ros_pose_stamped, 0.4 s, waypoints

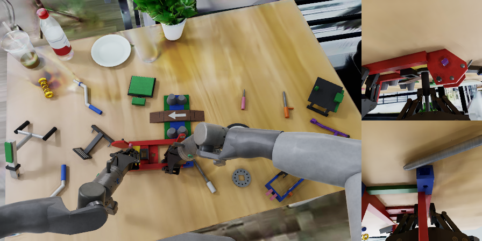R 369 98 17, -8 49 -87, -99 -17 0, 16. L 385 201 60, 70 -12 -70, 17 99 0, 13. Camera 123 25 878, 43 4 -90, 10 -100 0
right_pose: {position: {x: 0.3686, y: 0.0983, z: 0.0171}, orientation: {x: -0.739, y: 0.623, z: 0.197, w: 0.167}}
right_gripper: {position: 0.0160}
left_pose: {position: {x: 0.3851, y: 0.2007, z: 0.0601}, orientation: {x: 0.080, y: 0.919, z: -0.033, w: 0.384}}
left_gripper: {position: 0.0134}

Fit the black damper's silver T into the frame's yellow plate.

right_pose: {position: {x: 0.3647, y: 0.0982, z: 0.0171}, orientation: {x: -0.739, y: 0.622, z: 0.197, w: 0.167}}
right_gripper: {position: 0.0000}
left_pose: {position: {x: 0.3841, y: 0.2020, z: 0.0610}, orientation: {x: 0.165, y: 0.906, z: -0.066, w: 0.385}}
left_gripper: {position: 0.0000}
